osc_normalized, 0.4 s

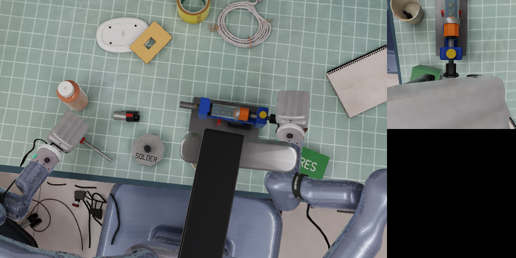R 426 -185 170, 1 17 -99, 100 -3 0, 58, tips -14 55 149, -28 126 147, -27 76 81, -46 82 80, -63 89 75. L 321 362 34, -3 -8 -100, 90 -44 1, 19, tips 12 75 140, 28 110 139, 26 80 79, 43 82 74, 61 89 69. Camera 141 7 1386, 18 2 -98, 13 -99 0

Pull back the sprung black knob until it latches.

[0.000, 0.000, 0.000, 0.000, 0.000, 0.000, -0.09, 0.000, 0.000, 0.000, 0.000, 0.000, 0.000, 0.000, 0.000, 0.000, 0.000, 0.000, 0.000, 0.000, 0.000, 0.000, 0.098, -0.336, 0.273, 0.000, 0.015, 0.100, 1.00, 0.000, 0.000, 0.000, 0.000, 0.000, 0.000, 0.000, 0.000, 0.000, 0.000, 0.000, 0.000, 0.000, 0.000, 0.000]
